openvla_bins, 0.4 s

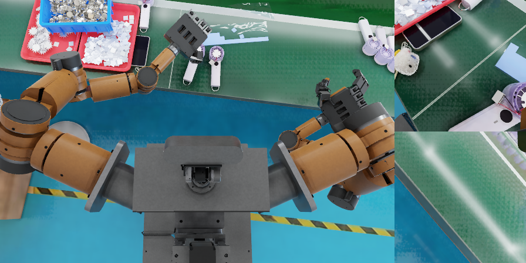R 564 -199 1308, 0 -63 78, -100 1 1, 91, tips -95 -65 156, -133 -159 151, -109 -180 149, -37 -91 43, -19 -109 35. L -7 -373 1379, -8 7 99, 9 -99 8, 63, tips -94 71 152, -112 137 153, -88 155 151, -37 90 43, -19 109 35. Camera 1358, 1 -23 -97

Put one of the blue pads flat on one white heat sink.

128 128 128 128 128 128 154 128 128 128 128 128 128 128 128 128 128 128 128 128 128 128 100 128 136 119 128 123 105 128 128 128 128 128 128 128 128 128 128 128 128 128 128 128
